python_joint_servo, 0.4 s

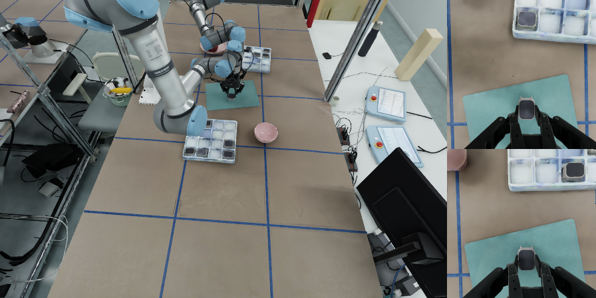R joints 27 -50 89 -89 107 162, 409 -72 49, 0 0 -100, -100 3 0, 39. L joints -28 -135 -84 -93 -109 -159, 421 54 47, 0 0 -100, 100 -2 0, 39. Camera 408 -1126 995, -2 57 -82, 100 6 2
right.servo_j([0.472, -0.867, 1.554, -1.546, 1.874, 2.823])
right.gripper.move(0.039)
left.servo_j([-0.486, -2.361, -1.470, -1.630, -1.901, -2.769])
left.gripper.move(0.039)

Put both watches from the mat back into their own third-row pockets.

right.servo_j([0.505, -1.137, 1.800, -1.531, 1.895, 2.800])
right.gripper.move(0.000)
left.servo_j([-0.634, -2.207, -1.543, -1.671, -1.998, -2.117])
left.gripper.move(0.000)
